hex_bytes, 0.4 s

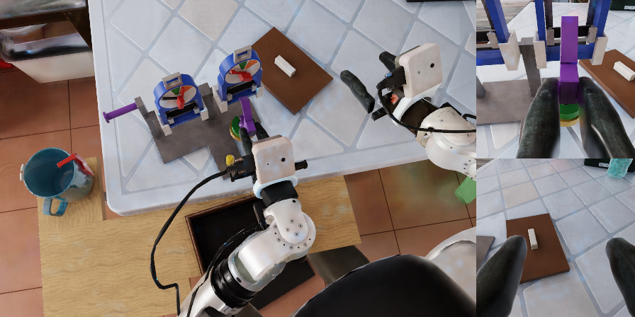R 196 515 274, -44 35 83, 88 1 47, 59. L 19 537 182, -28 24 93, 96 3 29, 12. Camera 680, 0 97 25, 100 0 0

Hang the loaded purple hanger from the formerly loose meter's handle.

8017FC7FE8167FB7FC4568017FB804800800800FFF
